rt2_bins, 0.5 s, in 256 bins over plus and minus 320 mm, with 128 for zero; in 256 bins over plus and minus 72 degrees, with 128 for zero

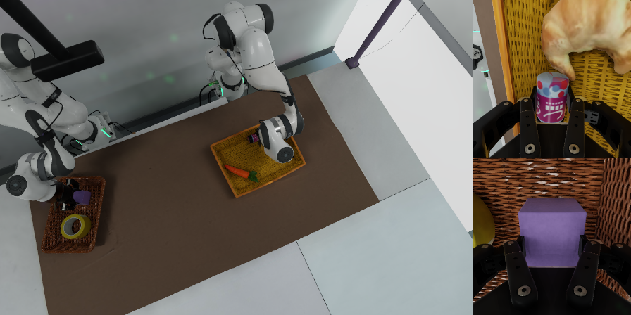R 345 -503 52, 0 -1 -100, -92 39 0, 56. L 388 411 41, -58 0 -81, 81 1 -58, 43. Camera 767 131 1204, -26 11 -96, 38 92 0

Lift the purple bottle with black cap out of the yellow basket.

0 128 128 128 128 128 128 12 129 129 128 129 127 128 248
